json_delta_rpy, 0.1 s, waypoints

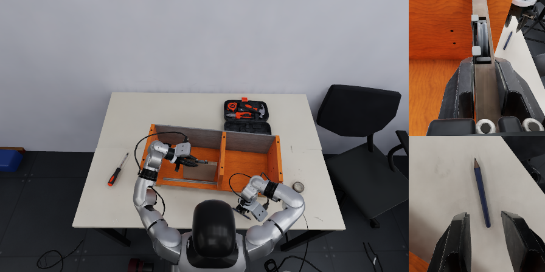R 172 -151 59, -10 -3 -99, -71 70 5, 31. L 317 56 223, -11 -87 -47, -99 10 4, 15. Camera -114 48 1094, 54 -3 -84, -2 -100 2

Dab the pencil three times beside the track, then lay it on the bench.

{"right": {"position": {"x": -2.3, "y": 11.5, "z": -11.2}, "rotation": {"roll": -11.5, "pitch": 1.3, "yaw": 8.4}, "grip": 0.36}, "left": {"position": {"x": 3.1, "y": 1.5, "z": 10.5}, "rotation": {"roll": -1.5, "pitch": -1.5, "yaw": 0.7}, "grip": 0.00}}
